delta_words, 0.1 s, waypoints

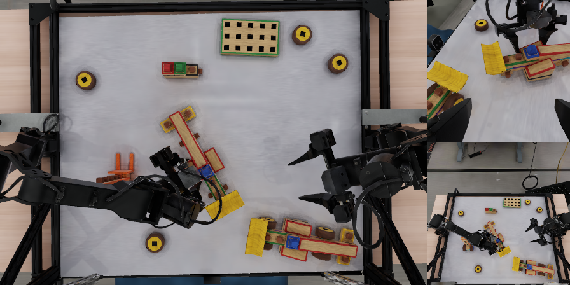R 179 645 -77, -75 62 -24, -29 1 96, 69. L -61 828 -78, 43 87 25, -49 -1 87, 63. Camera 858, 0 100 0, 100 0 0

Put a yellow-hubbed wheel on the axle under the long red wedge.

R left 2 down 1 away 23 cw 6 tipright 2 open 2 L right 7 up 23 away 5 tipaway 3 cw 3 tipleft 1 close 41
